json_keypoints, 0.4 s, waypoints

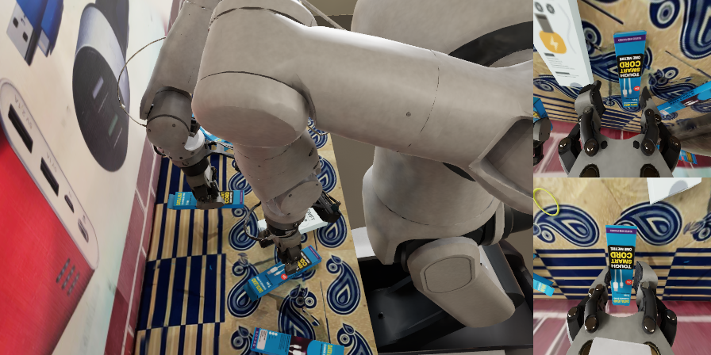R 374 -64 52, -24 0 -97, 0 100 0, 40. L 232 85 40, 0 0 -100, -43 91 0, 62. Camera 288 519 797, -4 -65 -76, -100 5 0
{"right": {"points": [402.4, -64.7, 168.8, 373.6, -94.3, 52.2, 373.8, -34.1, 52.4]}, "left": {"points": [232.3, 85.6, 160.5, 215.1, 122.6, 40.4, 249.9, 48.4, 40.5]}}

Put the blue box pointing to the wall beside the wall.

{"right": {"points": [403.1, -57.7, 166.3, 374.9, -84.0, 49.7, 374.1, -31.5, 49.9]}, "left": {"points": [232.2, 85.4, 160.6, 215.1, 122.2, 40.5, 249.7, 48.3, 40.6]}}
